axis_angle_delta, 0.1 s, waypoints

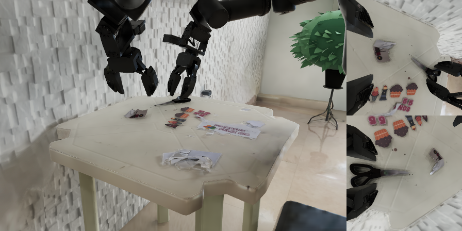R 539 -145 27, 15 37 -92, 91 -40 -1, 53. L 557 74 74, 9 -42 -90, -98 -21 0, 82. Camera 40 716 305, 48 -81 -34, -86 -51 0

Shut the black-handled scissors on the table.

right position: -1.4 -2.0 4.6; rotation: 0.18 -0.63 -0.76 0.7; gripper: 8.2
left position: 0.0 0.0 0.0; rotation: -0.22 0.03 0.98 0.4
